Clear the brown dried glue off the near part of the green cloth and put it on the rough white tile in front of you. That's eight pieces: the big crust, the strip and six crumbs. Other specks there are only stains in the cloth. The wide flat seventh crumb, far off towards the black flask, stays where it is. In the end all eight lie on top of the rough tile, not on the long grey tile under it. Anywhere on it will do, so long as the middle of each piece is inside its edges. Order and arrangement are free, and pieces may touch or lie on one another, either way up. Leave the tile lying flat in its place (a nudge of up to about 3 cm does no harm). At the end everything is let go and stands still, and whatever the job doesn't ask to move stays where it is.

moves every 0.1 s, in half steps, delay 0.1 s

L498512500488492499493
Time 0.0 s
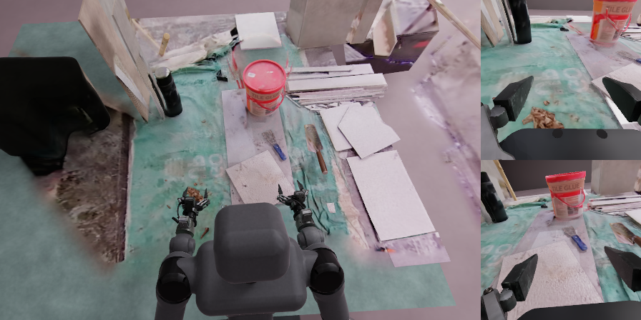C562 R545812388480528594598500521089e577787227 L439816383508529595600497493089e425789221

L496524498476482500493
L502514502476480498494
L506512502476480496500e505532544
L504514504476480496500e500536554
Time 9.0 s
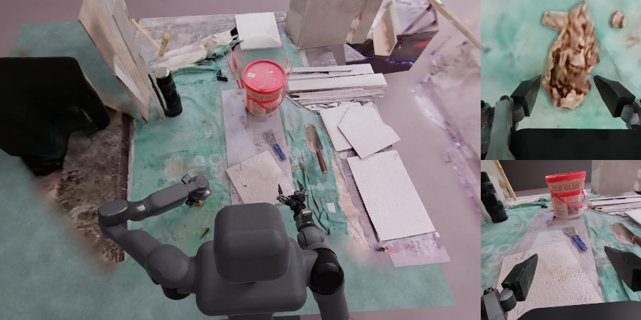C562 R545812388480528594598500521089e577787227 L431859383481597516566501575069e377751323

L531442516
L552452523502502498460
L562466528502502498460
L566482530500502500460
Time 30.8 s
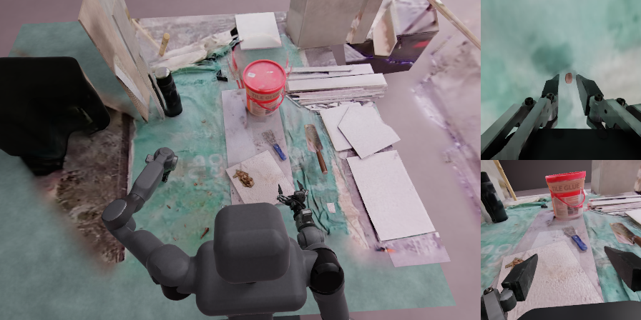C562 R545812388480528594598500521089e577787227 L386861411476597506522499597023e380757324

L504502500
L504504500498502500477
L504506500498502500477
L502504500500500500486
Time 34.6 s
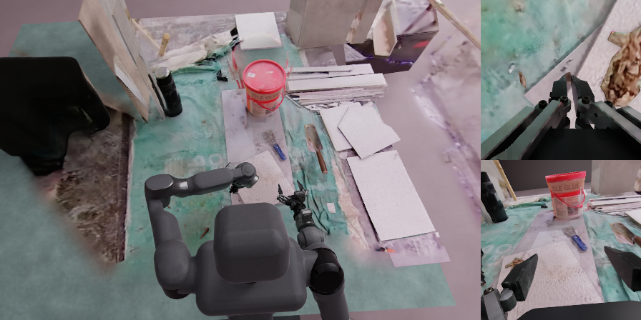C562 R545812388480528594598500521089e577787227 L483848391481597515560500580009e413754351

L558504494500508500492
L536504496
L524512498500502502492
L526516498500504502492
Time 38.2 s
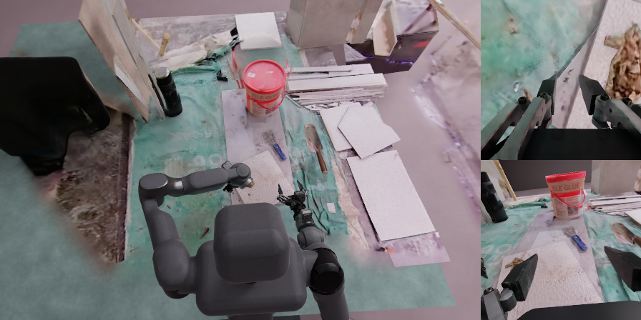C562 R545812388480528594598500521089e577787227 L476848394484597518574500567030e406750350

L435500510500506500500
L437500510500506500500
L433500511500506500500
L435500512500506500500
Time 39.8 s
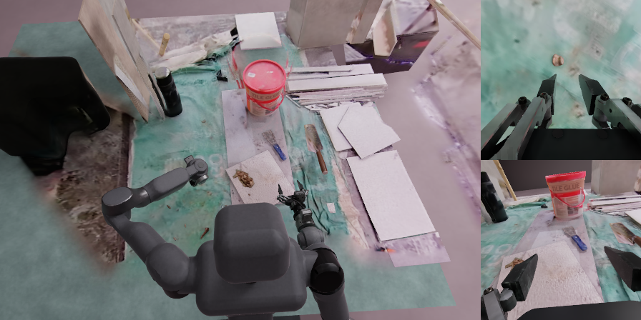C562 R545812388480528594598500521089e577787227 L434852403487597520584500555030e381744332

L484510499
L484512499
L484510501
L484510499
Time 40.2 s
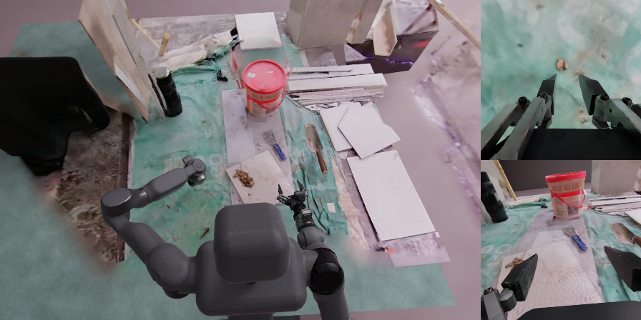C562 R545812388480528594598500521089e577787227 L431854403487597520584500555030e380744331

L484510499e493512488
L490506499e495512490
L496502498
hold
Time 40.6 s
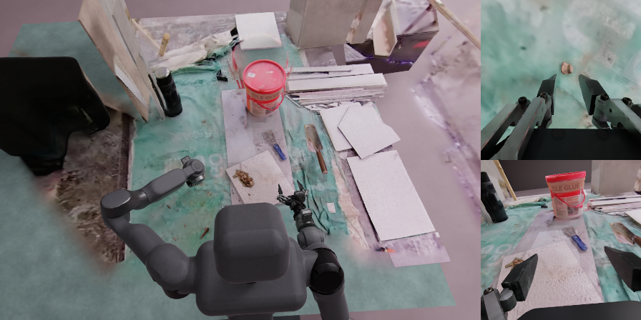C562 R545812388480528594598500521089e577787227 L430855403487597520584500555030e380746330

hold
hold
hold
hold
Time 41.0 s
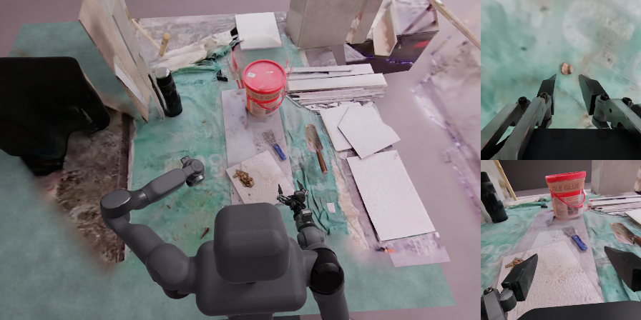C562 R545812388480528594598500521089e577787227 L429855403487597520584500555030e380746330

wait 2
L498510502
L496518506
L498518506
L500516506
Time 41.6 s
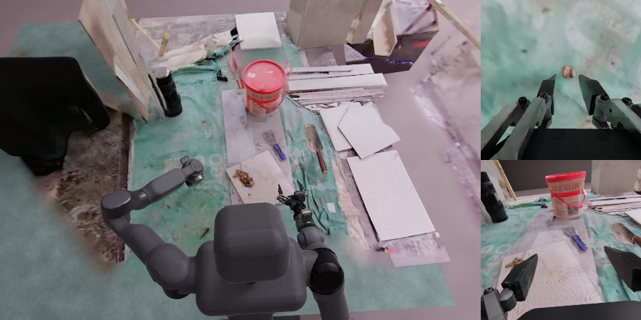C562 R545812388480528594598500521089e577787227 L428857404487597520583500555030e380747330

L500516506
L502510502
L504506500
L504506500
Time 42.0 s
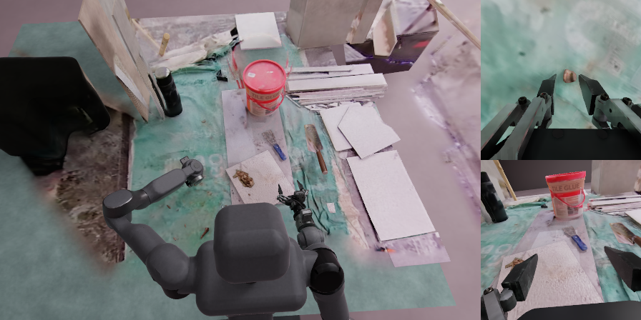C562 R545812388480528594598500521089e577787227 L427859405487597520583500555030e381747330

L504508500
L504508500
L506508502
L506508500
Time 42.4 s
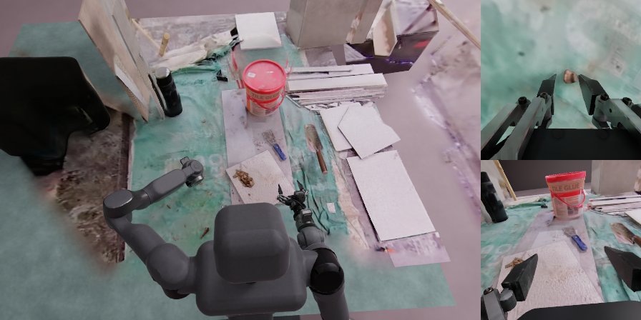C562 R545812388480528594598500521089e577787227 L427860405487597520583500555030e381748330

L506506500
L504506500
L504504498
L504504498
L504506498
L504506498
L504504498
L504504498
L504504498500502500470
L504504498500502500470
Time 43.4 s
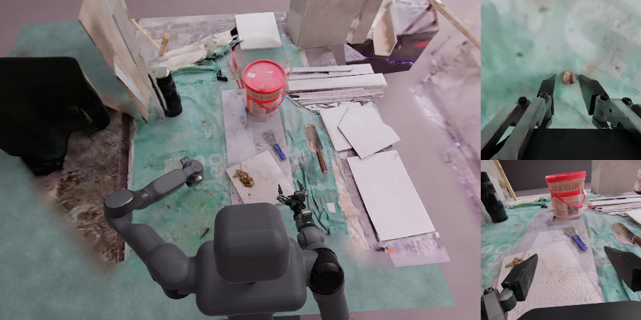C562 R545812388480528594598500521089e577787227 L428860405487597520583500555025e381748331

L502504496500502500481
L504502498500502500484
L504502498500502500484
L502502498500500500484
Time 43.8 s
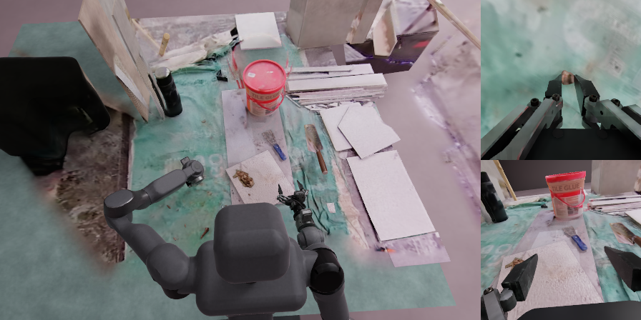C562 R545812388480528594598500521089e577787227 L428861405487597521584500555017e381748331

L502502498
L502502496
L502502496
L502502498
L502502498
L502502496
L502502498
L502502498
L506480496
L512458495
L528442498500498500490
L544440497502496500490
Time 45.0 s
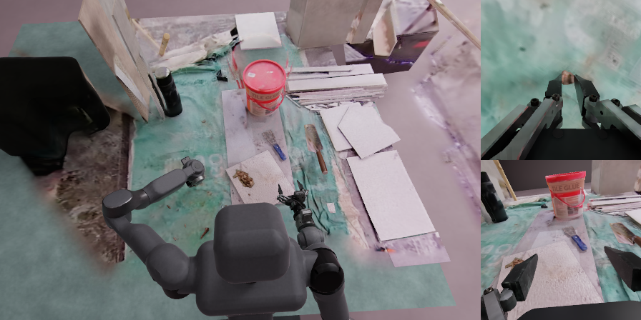C562 R545812388480528594598500521089e577787227 L429856403486597519583501555017e381747331

L562454492504496498490
L569468487
L571482483500498498490
L573488485500496500490
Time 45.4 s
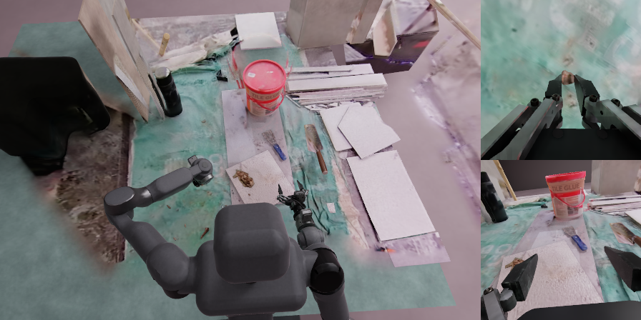C562 R545812388480528594598500521089e577787227 L440849400486597519581500558017e383746334

L573492485
L573496481502498498490
L569496481502496498490
L571496481500496500490
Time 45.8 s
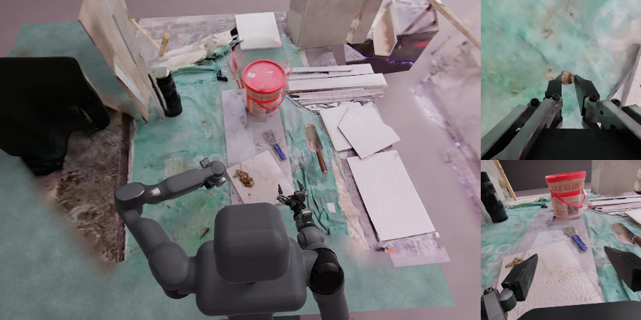C562 R545812388480528594598500521089e577787227 L454849396485597519579500561017e390748339

L573494483
L571494483502496498490
L567496483
L569496481500496500490e550494533
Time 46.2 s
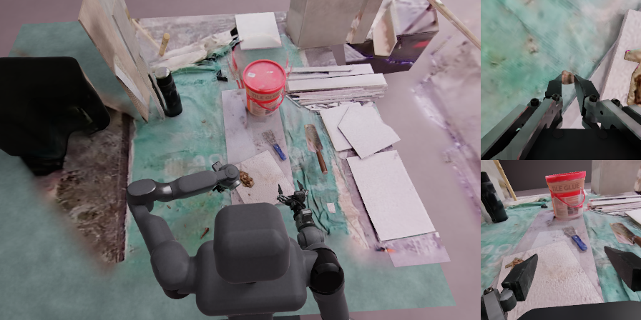C562 R545812388480528594598500521089e577787227 L468849392485597519577500564017e399751345

L569496481e555488536
L563494488502496502490
L563496486
L567496483502496500490
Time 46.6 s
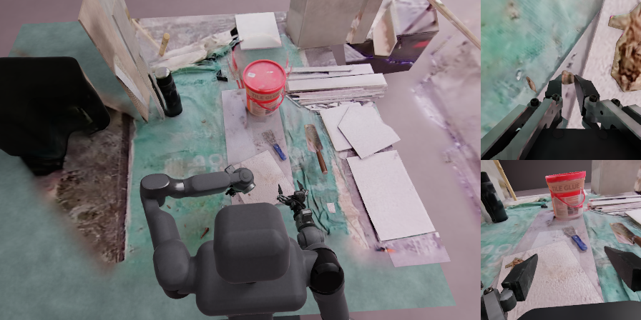C562 R545812388480528594598500521089e577787227 L482848387484597518575500566017e410751351

L565502482
L561506484500496500490
L536504492
L526508496
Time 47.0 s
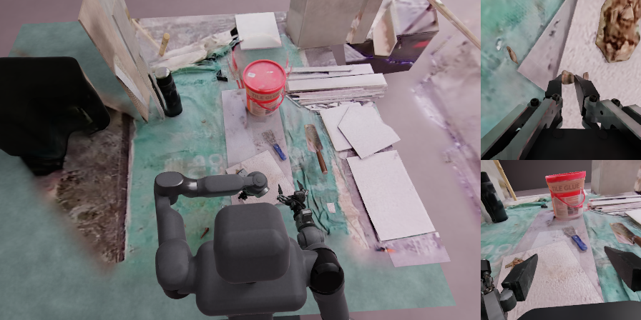C562 R545812388480528594598500521089e577787227 L495849383484597518574500568017e421754354

L528514496500496500490e531502508
L532516492e533502508
L522510499
L512504501
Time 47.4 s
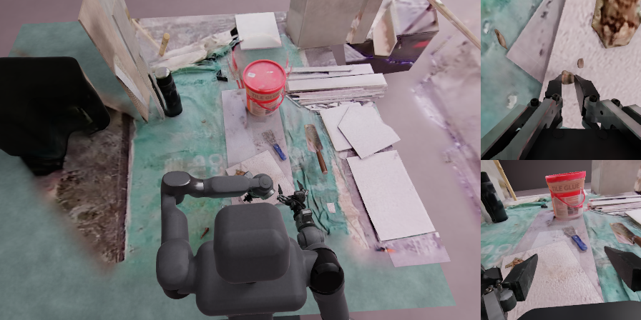C562 R545812388480528594598500521089e577787227 L501852382483597517572500569017e426755355

L508508501
L506510504502498500490
L508512501
L508512501
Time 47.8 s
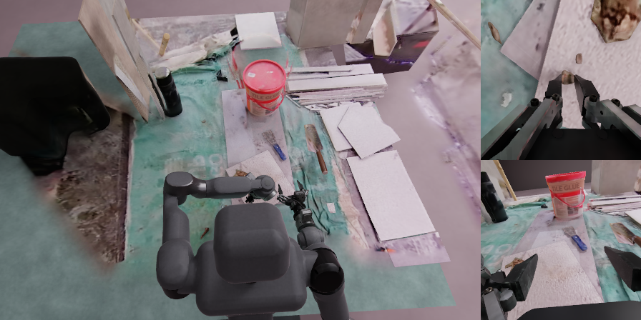C562 R545812388480528594598500521089e577787227 L502854381483597517572500569017e428756355

L506512502
L506510502
L504504504
L502500504
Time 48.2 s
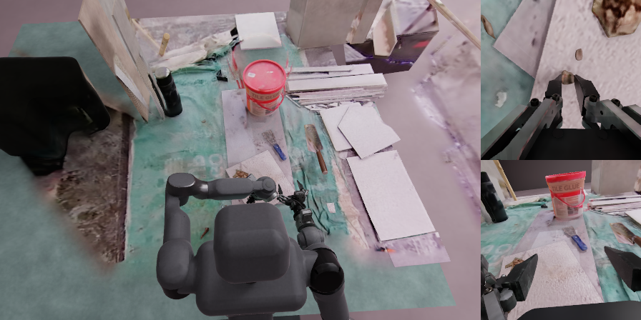C562 R545812388480528594598500521089e577787227 L504857381483597517572500569017e430758355

L500498504
L500498504
L502498504
L502498504
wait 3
L500496502500498500515
L500494500500498500515
L490478499500500500512
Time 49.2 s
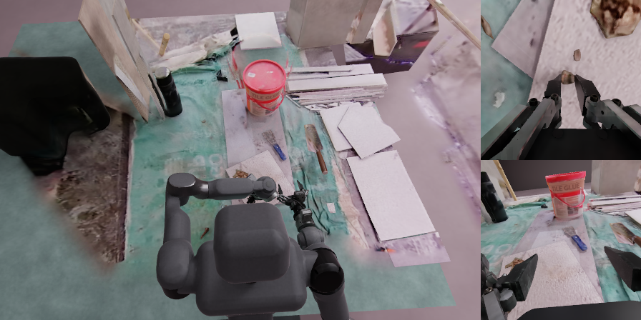C562 R545812388480528594598500521089e577787227 L504856381483597518571500570023e430757355

L480462495
L456460497
L441468494500498500500
L431480491
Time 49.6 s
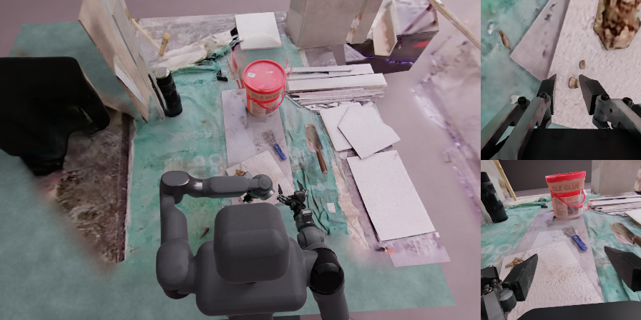C562 R545812388480528594598500521089e577787227 L498850381483597518571500570031e423754355

L433488488498498500500
L431496489
L431498491500498498500
L429500489
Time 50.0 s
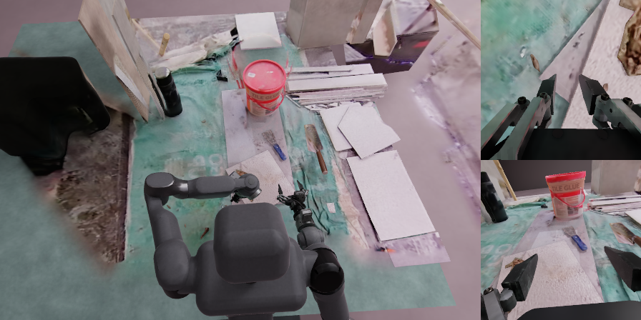C562 R545812388480528594598500521089e577787227 L483848380483597517570500572031e410751351

L429500489
L431500489500498500500
L429500489
L429500487
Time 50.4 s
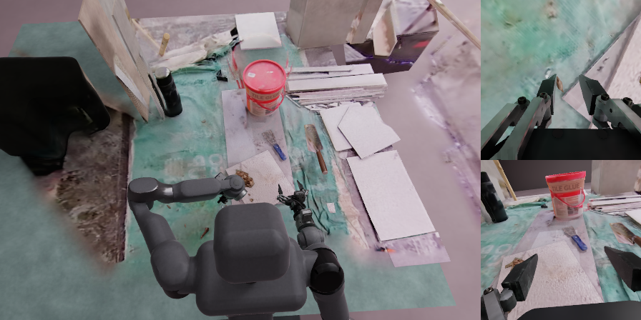C562 R545812388480528594598500521089e577787227 L469848379483597517569499573031e397748345

L429500489
L429500489498498502500
L429500489
L431500491
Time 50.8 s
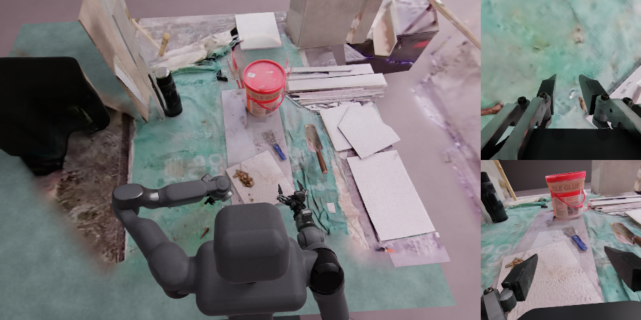C562 R545812388480528594598500521089e577787227 L454848378482597517568500573031e386745337

L427502489500498500500
L427500489
L429500489500498500500
L431500491
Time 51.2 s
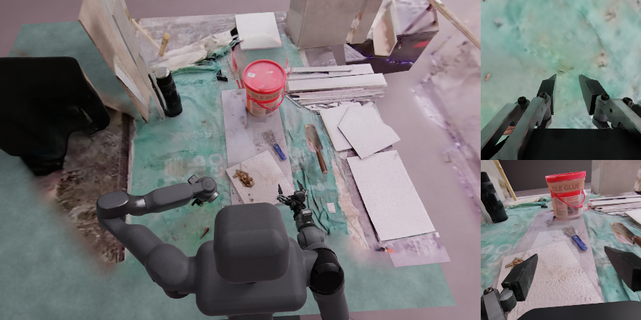C562 R545812388480528594598500521089e577787227 L440848376482597517567500574031e376742327

L429500489498496500500
L429500489
L429500491
L427502489
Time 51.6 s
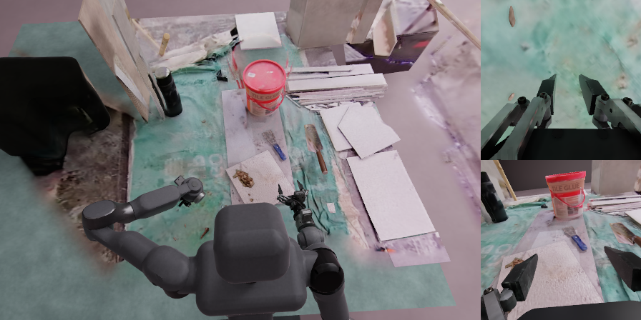C562 R545812388480528594598500521089e577787227 L425848375482597516566500575031e369739317

L427502489500496500500
L427508489e476498445
L431514493e481504451
L457512493
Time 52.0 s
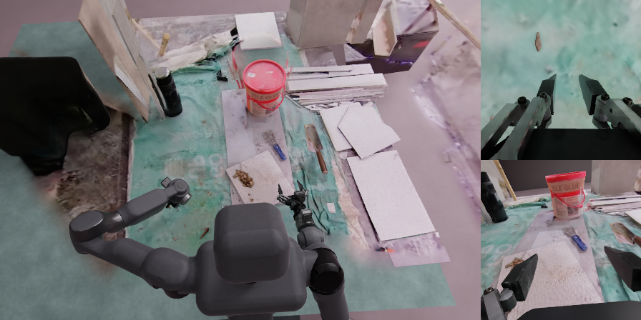C562 R545812388480528594598500521089e577787227 L411849374482597516566499575031e364737307

L466512494
L466516494
L461518493
L469516492498496502500
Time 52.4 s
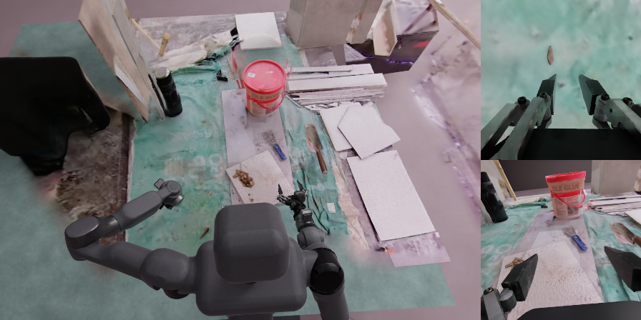C562 R545812388480528594598500521089e577787227 L404851374482597517565499576031e362736302

L480510493
L483510493
L483510493
L481512491
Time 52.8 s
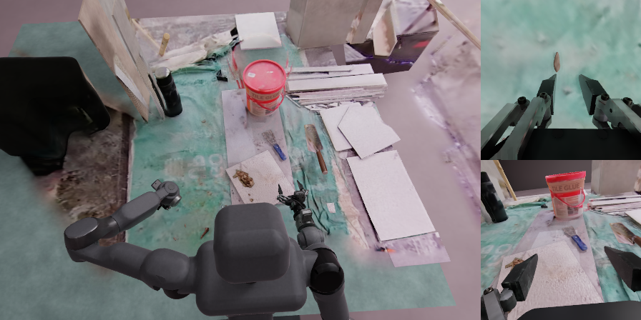C562 R545812388480528594598500521089e577787227 L401853373481597516564500577031e362737301

L483512493
L483512493e497508486
L483510493e497508486
L487506493
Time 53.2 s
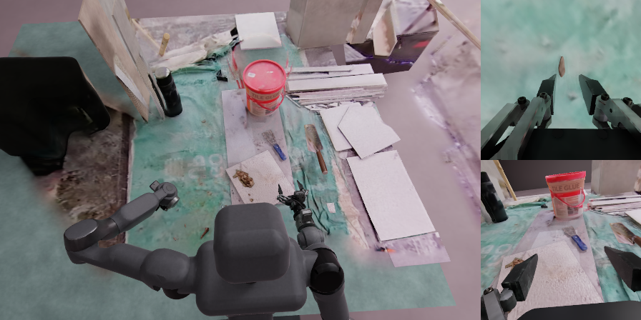C562 R545812388480528594598500521089e577787227 L398855373481597516565500576031e362737300

L494502496
L496500498
L496500498
L496500498
L498500498
L498502498
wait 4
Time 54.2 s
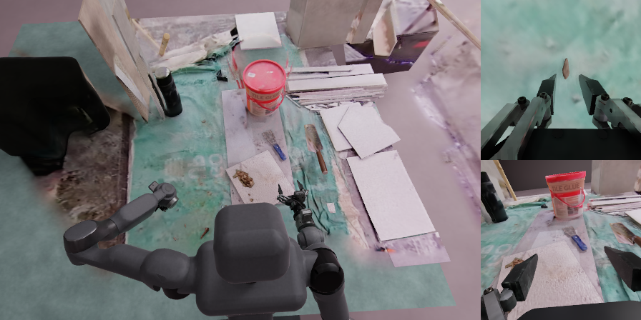C562 R545812388480528594598500521089e577787227 L397856372481597516564500577031e361738299

L496508500500500498493
L492514503500500498493
L490516501500500500494
L494516502
L496516500
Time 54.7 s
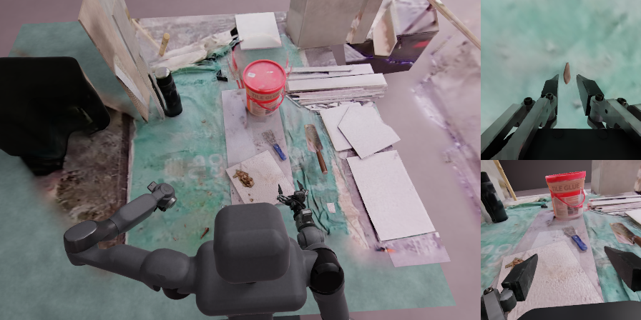C562 R545812388480528594598500521089e577787227 L396858373482597516564499577024e361738299

L498510500
L500506498
L504506500
L504508500
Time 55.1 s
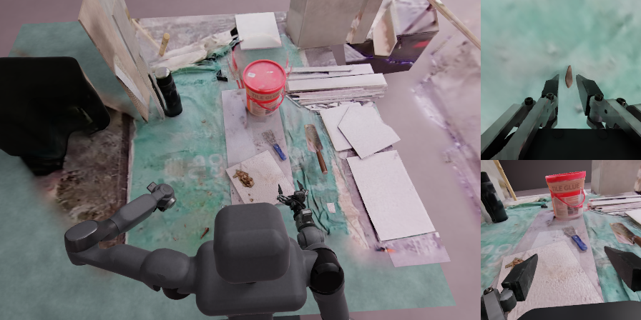C562 R545812388480528594598500521089e577787227 L395859373482597516564499577024e362739299

L504508500
L504508500
L504508500
L504504500
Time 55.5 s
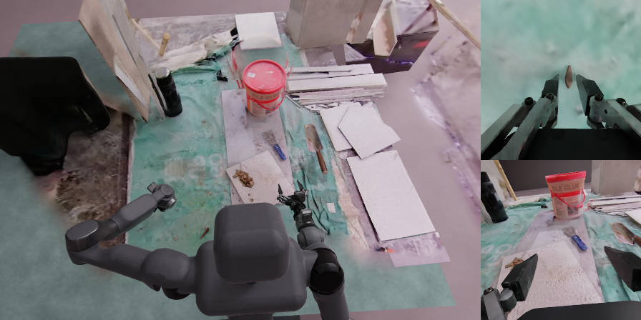C562 R545812388480528594598500521089e577787227 L395860373482597516564499577024e362739300

L504504500
L502504500
L502504500
L504504500
L504504500
L502504500
L502504500
L504504500500500500477
L504504500500500500477
L504504498500500500486
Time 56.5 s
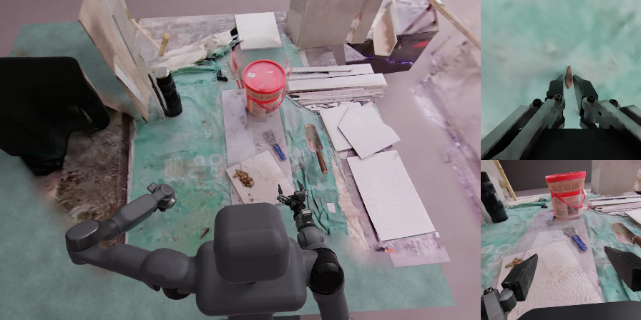C562 R545812388480528594598500521089e577787227 L395861373482597516564499577012e362739300

L502502498500500500492
L502502498498500500492
L502502498498500500492
hold
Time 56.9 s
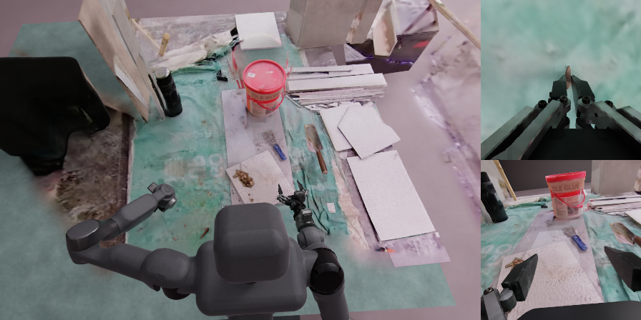C562 R545812388480528594598500521089e577787227 L395861373481597516564500577009e362739300

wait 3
L506480500
L510456499
L528442506
L545442509502502498492
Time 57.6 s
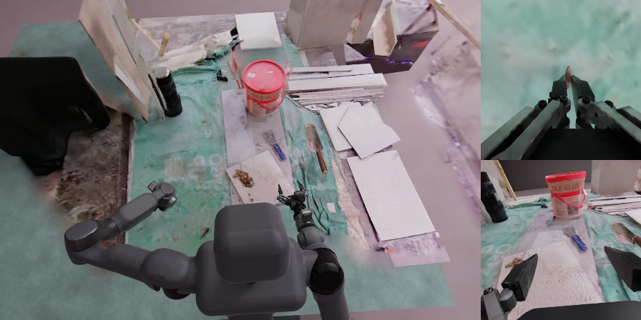C562 R545812388480528594598500521089e577787227 L396856373481597514564501577009e362738300

L563456508
L569468509
L577482507500502498492
L575490507e518528535
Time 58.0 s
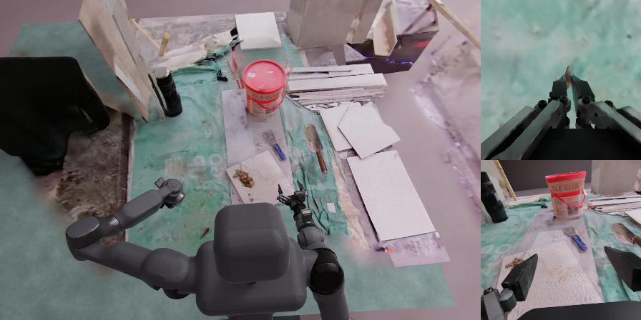C562 R545812388480528594598500521089e577787227 L408849373482597514564500577009e363738304

L575494507500502498492e520532535
L575498505
L575496505500500496492
L573496505
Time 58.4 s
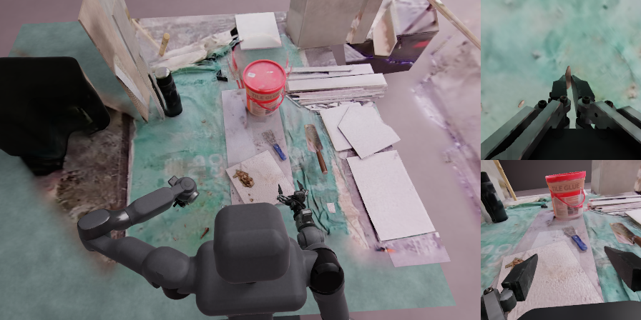C562 R545812388480528594598500521089e577787227 L423849374483598514565500576009e368744312

L573496505
L573498505498502498492
L571498505
L567496508
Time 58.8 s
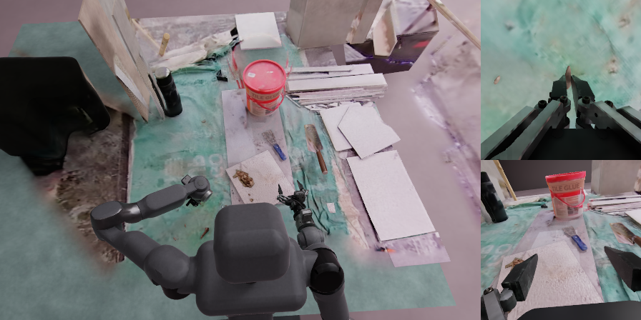C562 R545812388480528594598500521089e577787227 L438849375485598513565500576009e374748322

L569496505
L569496507500500498492e541502549
L569498507e543498549
L565496510500502500492
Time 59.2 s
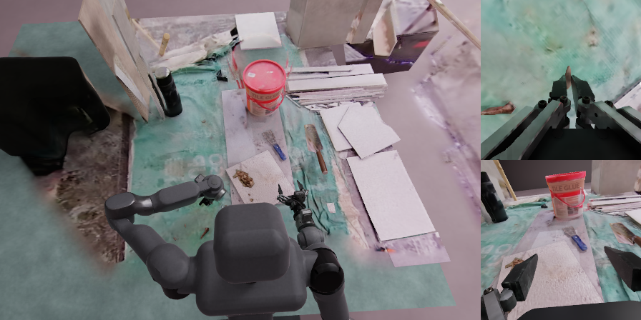C562 R545812388480528594598500521089e577787227 L453848376486598512565500576009e383751331

L567498506
L567498506500500498492
L567498506
L569498505
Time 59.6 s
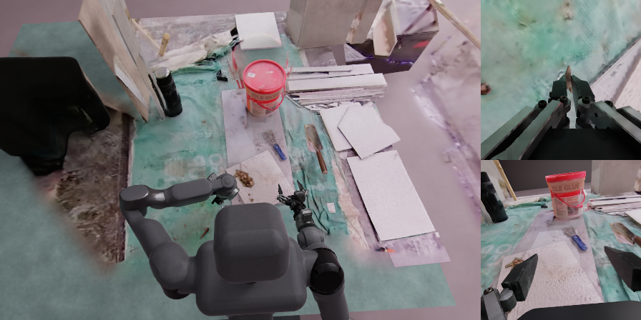C562 R545812388480528594598500521089e577787227 L467848376487598512566500575009e393753340

L571498507498500498492
L569498507
L567498508e556500532
L569498505e558500530
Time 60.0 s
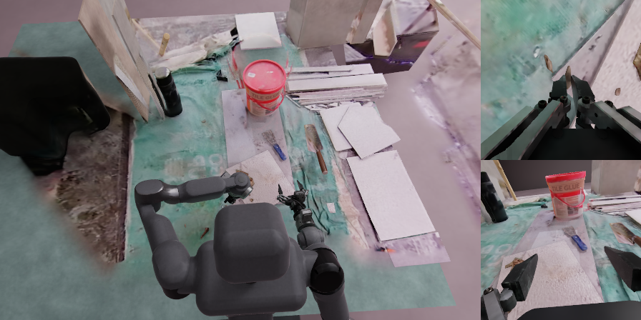C562 R545812388480528594598500521089e577787227 L482848377488599511567500575009e405755347

L567498510500500498492
L565498508
L567502506
L565504506
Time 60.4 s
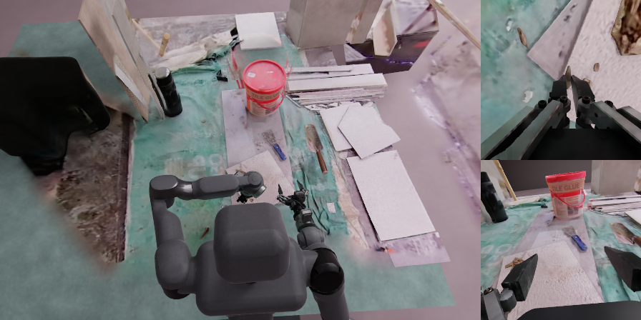C562 R545812388480528594598500521089e577787227 L496848378489599511567499574009e417757352

L538504503498500498492
L526508504
L528514506
L534514502
